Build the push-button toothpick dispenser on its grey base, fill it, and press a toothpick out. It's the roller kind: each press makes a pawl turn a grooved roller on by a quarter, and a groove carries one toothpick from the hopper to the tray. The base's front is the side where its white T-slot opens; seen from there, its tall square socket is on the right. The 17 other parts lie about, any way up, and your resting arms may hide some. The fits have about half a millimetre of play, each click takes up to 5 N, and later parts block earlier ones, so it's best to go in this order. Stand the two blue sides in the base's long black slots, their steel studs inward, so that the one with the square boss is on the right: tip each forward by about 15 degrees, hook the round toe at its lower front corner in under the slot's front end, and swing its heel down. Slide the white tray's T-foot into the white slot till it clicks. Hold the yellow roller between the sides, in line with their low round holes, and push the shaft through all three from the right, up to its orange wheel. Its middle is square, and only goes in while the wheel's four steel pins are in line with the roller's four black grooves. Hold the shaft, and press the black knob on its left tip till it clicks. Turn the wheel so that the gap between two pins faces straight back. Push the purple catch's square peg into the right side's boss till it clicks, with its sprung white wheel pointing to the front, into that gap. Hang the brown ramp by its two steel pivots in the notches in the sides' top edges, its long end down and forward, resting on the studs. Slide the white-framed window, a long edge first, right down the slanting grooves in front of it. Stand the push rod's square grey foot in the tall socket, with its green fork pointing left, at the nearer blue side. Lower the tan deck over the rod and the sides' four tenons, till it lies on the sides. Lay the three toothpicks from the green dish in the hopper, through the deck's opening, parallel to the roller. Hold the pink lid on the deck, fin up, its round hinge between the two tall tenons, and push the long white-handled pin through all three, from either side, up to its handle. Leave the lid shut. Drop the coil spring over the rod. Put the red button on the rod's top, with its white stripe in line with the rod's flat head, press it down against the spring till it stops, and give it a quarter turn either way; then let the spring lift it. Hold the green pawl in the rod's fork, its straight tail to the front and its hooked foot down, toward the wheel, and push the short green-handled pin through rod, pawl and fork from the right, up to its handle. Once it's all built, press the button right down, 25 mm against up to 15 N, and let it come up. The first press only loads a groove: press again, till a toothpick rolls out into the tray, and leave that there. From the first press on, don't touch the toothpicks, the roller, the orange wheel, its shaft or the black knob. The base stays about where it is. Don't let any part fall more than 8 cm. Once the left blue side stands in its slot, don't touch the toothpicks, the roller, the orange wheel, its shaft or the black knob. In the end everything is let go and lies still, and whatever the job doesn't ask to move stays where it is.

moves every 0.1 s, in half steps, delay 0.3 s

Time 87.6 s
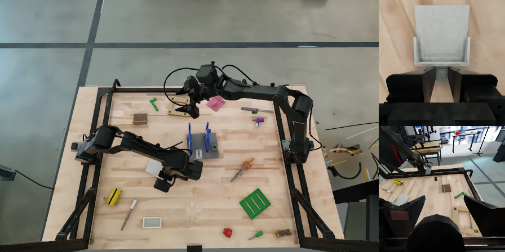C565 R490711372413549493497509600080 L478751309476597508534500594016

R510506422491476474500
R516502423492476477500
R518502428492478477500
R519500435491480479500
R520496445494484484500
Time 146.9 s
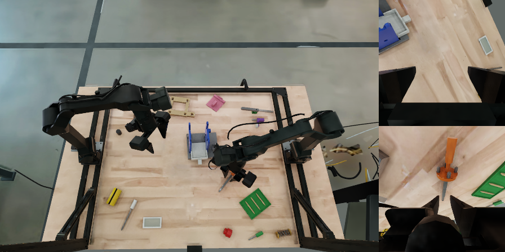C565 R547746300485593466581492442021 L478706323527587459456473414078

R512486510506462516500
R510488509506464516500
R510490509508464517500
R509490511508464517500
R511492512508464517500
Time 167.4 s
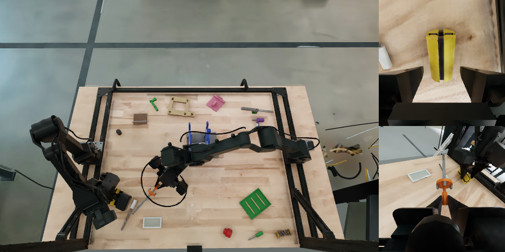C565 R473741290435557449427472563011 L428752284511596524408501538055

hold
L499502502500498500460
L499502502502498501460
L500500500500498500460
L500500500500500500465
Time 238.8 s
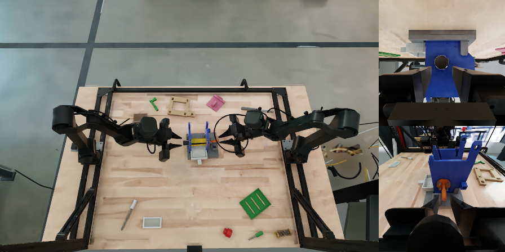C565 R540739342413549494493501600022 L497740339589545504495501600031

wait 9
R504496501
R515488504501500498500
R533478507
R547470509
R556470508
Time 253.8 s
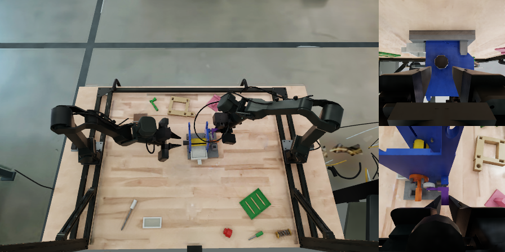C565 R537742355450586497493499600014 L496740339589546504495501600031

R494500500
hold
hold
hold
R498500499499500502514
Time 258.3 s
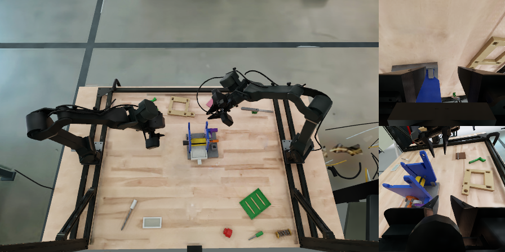C565 R526732368424559472479518596023 L475738353555582516488489599047

R476502510494488515500 L477504521499498518506
R476502510494488515500 L476504518501498519500
R483502508497492510500 L484504512501498513500
R484502506498494508500 L487502511499500510508
R477502508497492510500 L487504511499500512508
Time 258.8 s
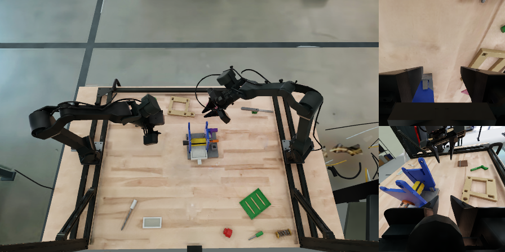C565 R522732370421550465471520594023 L470739356544588516489488599056

R473504509497490510500 L484502514498500514505
R471504508497490510500 L482504513498498516500
R472502511497490510500 L481502515498498516500
R479504507496492507500 L488502511499500512500
R480504505499494504500 L491502510500500508509
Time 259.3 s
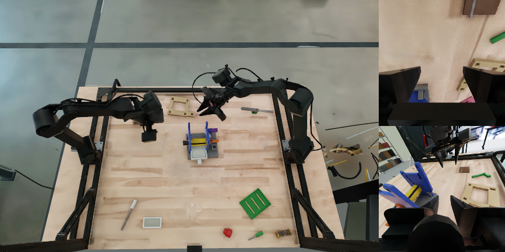C565 R516733373419541457462519590023 L465740360532594515490487599064

R476506505 L489504509499500510509
R471504506499496502500 L487502511497500510506
R471506506 L487502511497500510500
R473506507498496501500 L487504511497500510500
R471506506 L488502511499500510500
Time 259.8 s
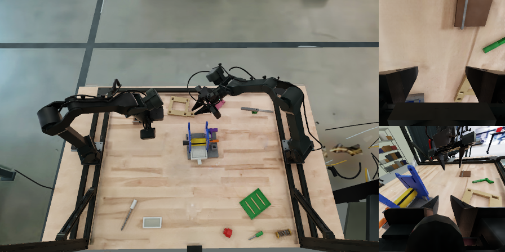C565 R509734374420537452456518588023 L462740362522596514490488599072

R471506506499496502500 L488502511499500510500
R476504505 L489502509497500510500
R476504504500496500500 L490504507497500510505
R473508501 L489504509497500510505
R471510500500496500500 L488504511497500510500
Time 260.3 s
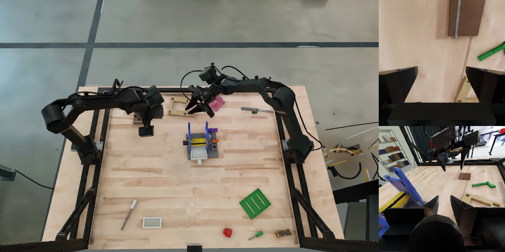C565 R502735376421535450453518586023 L459741365514598512491489599072

R470510502500496500500 L488502511497500510500
R472508502500496500500 L487504509497500512500
R472508502 L487504511497500510500
R471508500500496500500 L487504511497500510500
R475508499 L489502509495500509500
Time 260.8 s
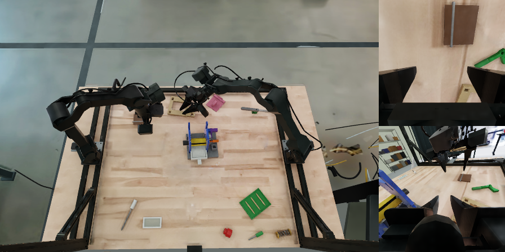C565 R495737376423535447450518585023 L456742367505599509492491599077

R487506501 L487504511495500511500
R498504499 L484506514494500513500
L481508515494500515500
L482506513494500513500
L484506512495500511500
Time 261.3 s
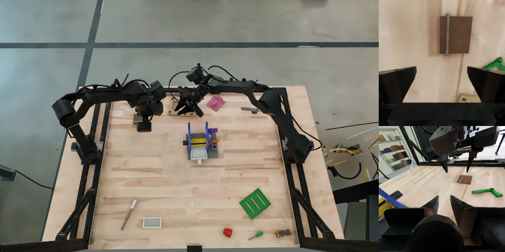C565 R490739376424535445448518584023 L452743370496600506493494600077

L487506511495500509500
L489506509496498507500
L490506507496498507500
L492508506496500507500
L492508506496500505500
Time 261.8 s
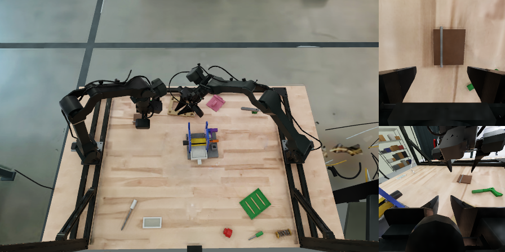C565 R490739376424535445448518584023 L448744373486599501493498600077

L492506506499500504500
L494506507499500504500
L493506504496500505500
L495506505
L495506505497500503500
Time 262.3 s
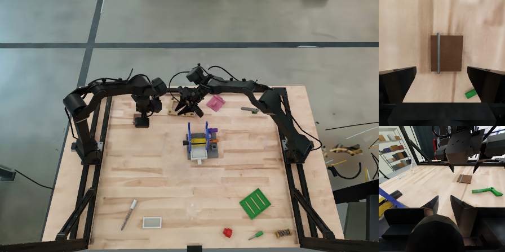C565 R490739376424535445448518584023 L446746374482598498492501600077

L494506507498500506500
L493506504496500505500
L492504506
L493506504497500503500
L495504505498500506500
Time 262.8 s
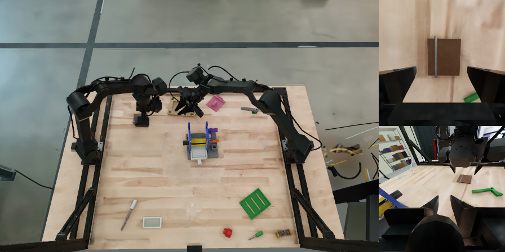C565 R490739376424535445448518584023 L445748375478598496492503600077

L497504503
hold
hold
hold
hold
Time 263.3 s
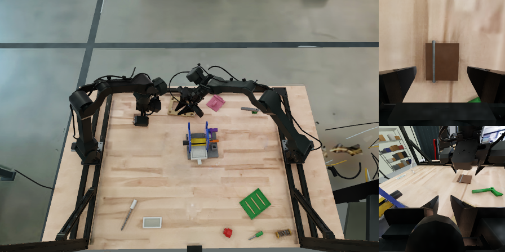C565 R490739376424535445448518584023 L443749376475597494492504600077

hold
L498510499
L498518499
L496524499
L498520499
L498514499
L498512499
L496512499
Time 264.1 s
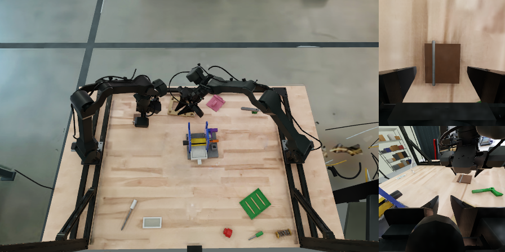C565 R490739376424535445448518584023 L443752376475597494492504600077

L494512498
L496510499
L498510499
L497510497
L497508497
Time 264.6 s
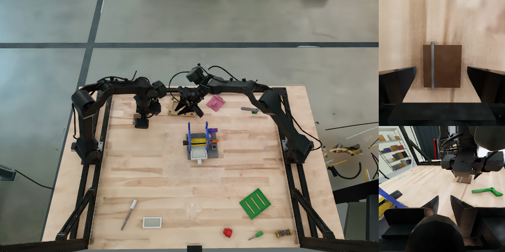C565 R490739376424535445448518584023 L442755376475597494492504600077

L498504499
L497504497
L498502499500502500460
L499502498500502500460
L499504496499502502460
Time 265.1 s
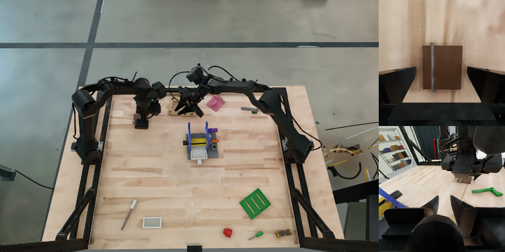C565 R490739376424535445448518584023 L442756376475597494492504600077

L499502498500500500460
L499502498498500499460
L498502499498500501460
hold
hold
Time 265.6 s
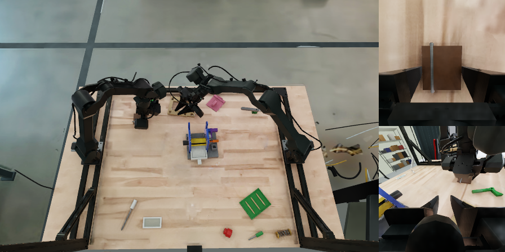C565 R490739376424535445448518584023 L442756376475597496493503600059

hold
hold
R510494501501502498500 L501498498
R520486502501504496500 L499494498
R524482503502506494500 L498490499
R524484503502506494500 L500490500
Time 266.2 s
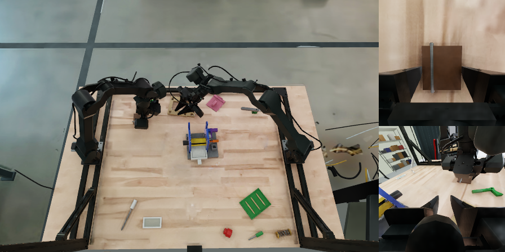C565 R490739376424535445448518584023 L442756376475597495493503600059

R524484503502506494500 L503486503
R524484503503506497500 L501486502
R522488502503506497500 L501488502
R523488500504506495500 L504482499504496499490
R524486496502506494500 L509476498507492498490
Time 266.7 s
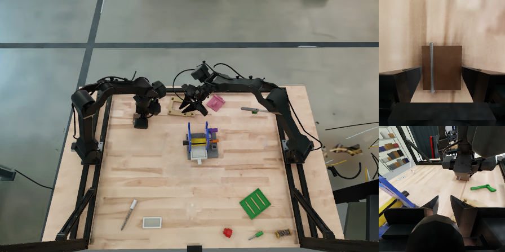C565 R496734377423539450453519586023 L442754376475597493492505600059

R526486497502508492500 L513472498509492498490
R526488497504506493500 L511472499508492500490
R526486497504506493500 L511470499506490500490
R526488495502508494500 L511472497506490500490
R524488496502506494500 L511476499507492498490
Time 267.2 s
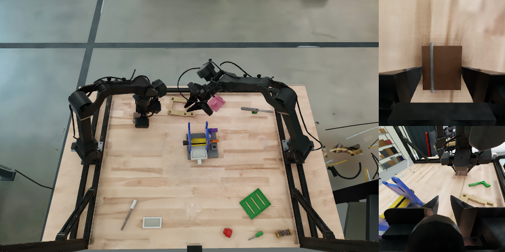C565 R502731377423544455459519589023 L443750375476597496488501599059

R524490496502506492500 L509480498507492498490
R526486497504506493500 L511480499507490498490
R526488495504508493500 L511480497509488498490
R527490493504506493500 L511480497509490498490
R526490495504506493500 L513480498507490498490
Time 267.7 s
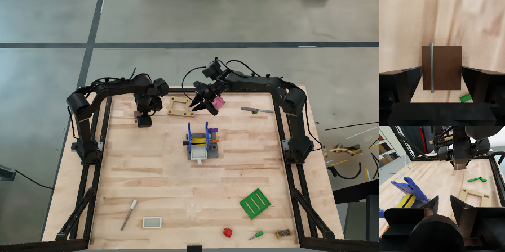C565 R508727376423550460465519592023 L445744374476597498480497598059

R526488495502506492500 L513482498507488498490
R522492496502506492500 L509486498506490500490
R523492494504506493500 L509486498506492500490
R525490493504506493500 L511482499507490498490
R527490491505506491500 L513482498507488496490
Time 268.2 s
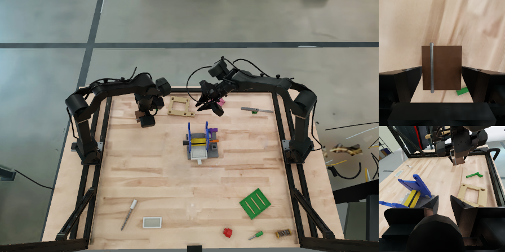C565 R515724374424556466471517594023 L448740373477597501470492595059

R527490493505506491500 L513482498507488496490
R527490493505506491500 L513484498507490498490
R527490493502506492500 L511482497507488498490
R518494495502504494500 L509488498507492498490
R519500493502504492500 L509486496507490498490
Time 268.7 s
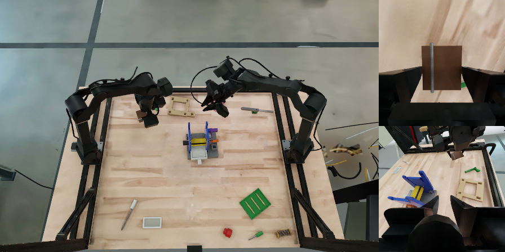C565 R520722373427562472476515596023 L451738372478598504463488592059

R524502490505504491500 L513484498507486496490
R527506485506506487500 L516480496507484496490
R527504487508506488500 L516480496509484496490
R522502490505504491500 L513482498507488496490
R512502495 L516484496507484496490
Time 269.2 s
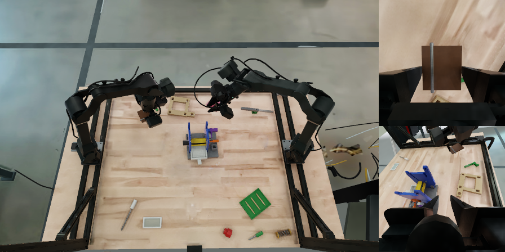C565 R527720371431569477481513597023 L454734371480598507452484587059

L518480495510482495490
L523476492512478493490
L516482496508484494490
L516482496508484494490
L518482495508480494490
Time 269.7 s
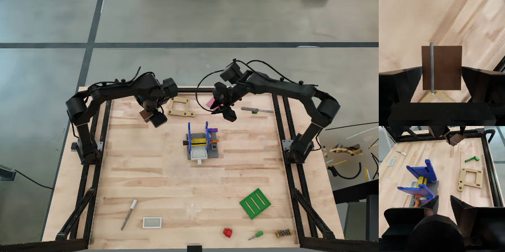C565 R530721369434573480484512598023 L458731370481598510441481579059

L523478492510476493490
L514484496508484494490
L514486496508484494490
L518482495509480492490
L523480494509476490490
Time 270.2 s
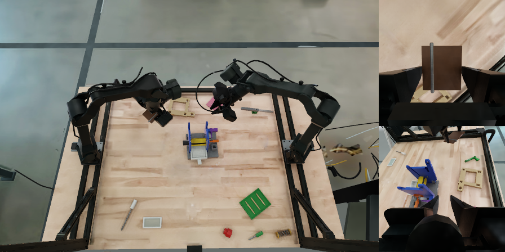C565 R530721369434573480484512598023 L463726367484598514427479565059

L523480494509476490490
L525480493509474490490
L523482492509476490490
L523482492509476490490
L523484492507474490490
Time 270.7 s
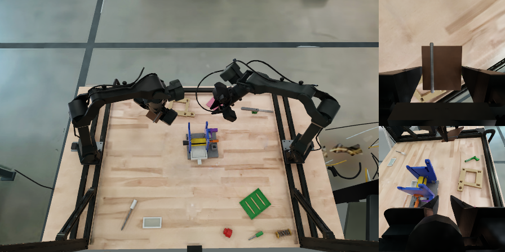C565 R530721369434573480484512598023 L467723366487598518415480549059

L521484493507476490490
L521484493507476490490
L525482493508474488490
L523484492508476488490
L521486491506476487490
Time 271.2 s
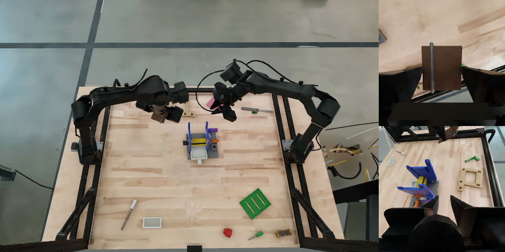C565 R530721369434573480484512598023 L473719364491597522405485528059

L523486492506472487490
L521486493505476489490
L521486493505476489490
L523486492506474487490
L521488493506476487490
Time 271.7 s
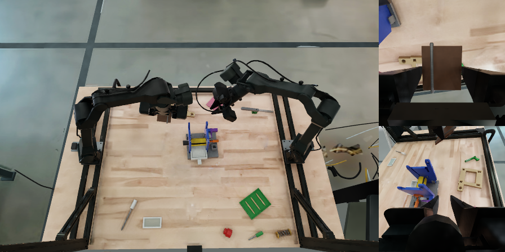C565 R530721369434573480484512598023 L479716361495597526400493506059

L521488491504476487490
L525488493504474485490
L520488495504476487490
L521490493503476488490
L525488493504472487490
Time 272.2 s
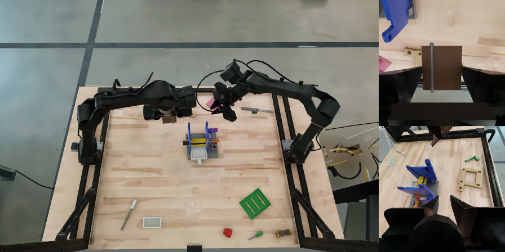C565 R530721369434573480484512598023 L484714360499596528401503485059

L519490493503478488490
L521490493502478486490
L524490495502472484490
L520490495504476487490
L519492493502478486490
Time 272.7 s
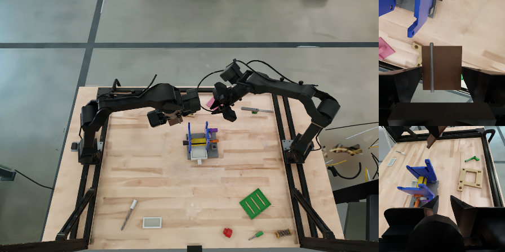C565 R530721369434573480484512598023 L489712358502595531407513466059

L523492492501472484490
L521494493502478486490
L521494491502478486490
L526494491501474484490
L518492495499478487490
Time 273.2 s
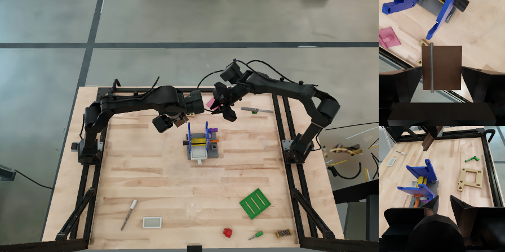C565 R530721369434573480484512598023 L495711356506594533420524445059

L519494493499478487490
L523496492501472484490
L519496493500478485490
L519496493500478485490
L524496495499472483490
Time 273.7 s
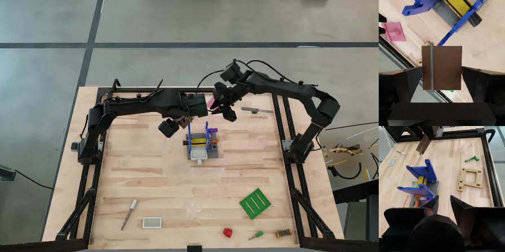C565 R530721369434573480484512598023 L500710354509593535435532431059

L520496495500478485490
L518498495500478485490
L521500491499474483490
L519498493498478487490
L519498493498482487490
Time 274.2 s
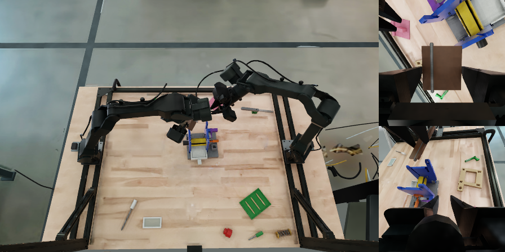C565 R530721369434573480484512598023 L505711353513592536454538420059

L518502495498480487490
L519504493498478485490
L517502492498480487490
L516502496499482489490
L514504496499484489490
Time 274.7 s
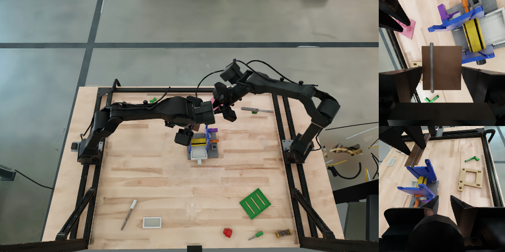C565 R530721369434573480484512598023 L510712351516591538476541412059

L514502496499486489490
L510504495498488493490
L507502498500490494490
L507504498500494494490
L506506500499494496490
